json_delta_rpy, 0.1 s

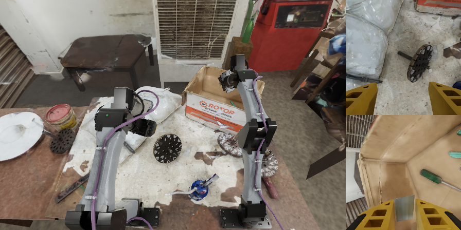R 608 -190 229, 69 11 -72, -61 -44 -66, 20. L 286 188 282, 50 -23 -83, -37 -93 3, 58. Camera -106 60 840, 62 2 -78, 2 -100 -1

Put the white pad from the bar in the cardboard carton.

{"right": {"position": {"x": -3.6, "y": 1.0, "z": -23.5}, "rotation": {"roll": -0.2, "pitch": 3.3, "yaw": 0.0}, "grip": 0.17}}
